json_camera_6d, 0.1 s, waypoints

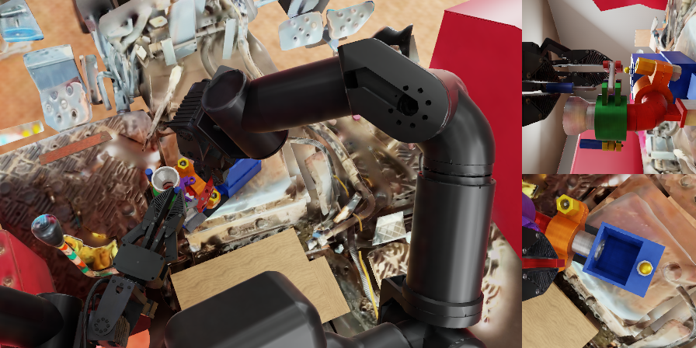R -94 6 995, 0 43 90, 93 33 -16, 10. L -154 41 905, 34 -84 42, -94 -31 15, 12. Camera 1167, 0 -44 -90
{"right": {"position": [-0.094, 0.006, 0.995], "rotation": [0.370, -0.840, 0.397, 0.929, 0.332, -0.163], "gripper": 0.010}, "left": {"position": [-0.154, 0.041, 0.905], "rotation": [-0.001, 0.442, 0.897, -0.940, -0.306, 0.150], "gripper": 0.012}}

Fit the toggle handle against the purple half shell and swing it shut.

{"right": {"position": [-0.094, 0.006, 0.996], "rotation": [0.363, -0.839, 0.406, 0.932, 0.326, -0.161], "gripper": 0.000}, "left": {"position": [-0.155, 0.043, 0.910], "rotation": [-0.001, 0.460, 0.888, -0.940, -0.303, 0.155], "gripper": 0.000}}
